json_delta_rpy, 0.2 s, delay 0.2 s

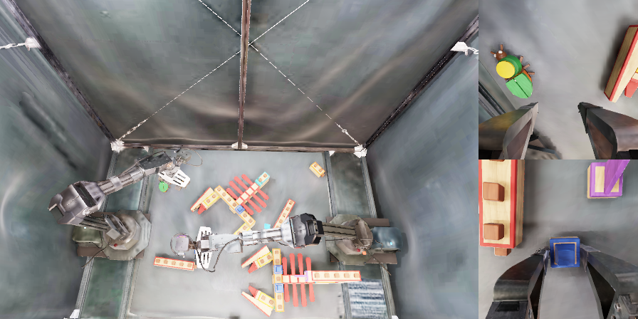R -57 162 18, 0 36 -93, 100 -2 -1, 30. L 190 275 107, -3 2 -100, -47 -88 -1, 46. Camera -220 17 1235, 43 -1 -90, 2 -100 2

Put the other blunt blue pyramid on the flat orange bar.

{"right": {"position": {"x": 24.3, "y": -8.8, "z": 13.4}, "rotation": {"roll": -0.5, "pitch": -0.1, "yaw": -4.9}, "grip": 0.00}, "left": {"grip": 0.68}}
